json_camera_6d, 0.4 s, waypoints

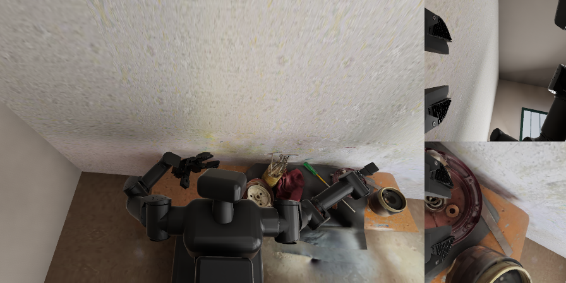R 857 231 1343, 64 18 75, 36 79 -49, 41. L 13 90 1171, 80 -28 -53, 58 56 58, 46. Camera 1387, 0 -51 -86
{"right": {"position": [0.857, 0.231, 1.343], "rotation": [0.683, -0.582, -0.440, 0.357, 0.793, -0.495], "gripper": 0.041}, "left": {"position": [0.013, 0.090, 1.171], "rotation": [-0.136, 0.778, -0.613, 0.584, 0.563, 0.584], "gripper": 0.046}}

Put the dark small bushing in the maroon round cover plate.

{"right": {"position": [0.843, 0.222, 1.319], "rotation": [0.682, -0.582, -0.443, 0.357, 0.794, -0.492], "gripper": 0.049}, "left": {"position": [0.013, 0.090, 1.171], "rotation": [-0.136, 0.778, -0.613, 0.585, 0.562, 0.584], "gripper": 0.046}}
